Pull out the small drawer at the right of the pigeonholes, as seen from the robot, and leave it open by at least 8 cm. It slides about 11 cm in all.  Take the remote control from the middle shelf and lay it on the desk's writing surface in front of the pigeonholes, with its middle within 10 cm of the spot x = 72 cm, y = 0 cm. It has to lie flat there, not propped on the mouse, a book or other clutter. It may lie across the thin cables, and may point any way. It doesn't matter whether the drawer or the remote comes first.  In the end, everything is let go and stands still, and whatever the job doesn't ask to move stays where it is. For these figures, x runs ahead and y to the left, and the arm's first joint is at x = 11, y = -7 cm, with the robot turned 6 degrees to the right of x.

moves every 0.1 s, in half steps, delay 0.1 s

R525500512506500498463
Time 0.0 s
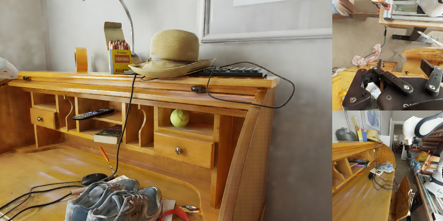C512 R401544339503593463416522549088e318440285

R551498524513498495463
R576498537519498493465
R593496542521498493475
R602496543523498492484
R581496531515498495494
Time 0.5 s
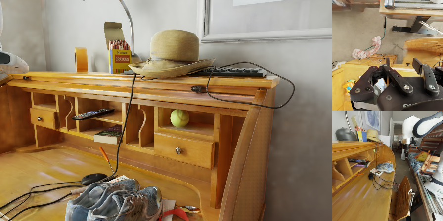C512 R408544343506596471416521551057e321439286

R581498531516496497500
R583498537518496496500
R593496542521496495500
R573498534516498497500
R576498535518498496500
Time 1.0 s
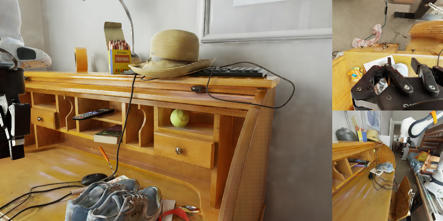C512 R423544350512598483417519552050e327437291

R582498539520496495500
R592498544523496494500
R573498534518498496500
R576500535518498496500
R582498539518496496500
